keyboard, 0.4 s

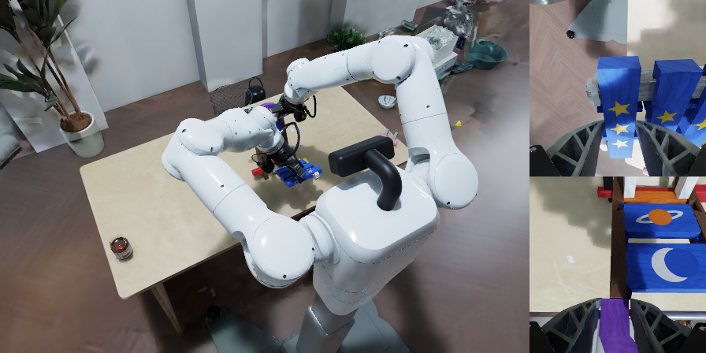R 63 886 987, -21 91 37, -87 0 -49, 24. L 121 942 759, 58 82 -5, -44 37 82, 26. Camera 1099, 0 78 62, 100 0 0

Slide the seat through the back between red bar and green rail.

R> x24 L> a4 f4 w8 x26
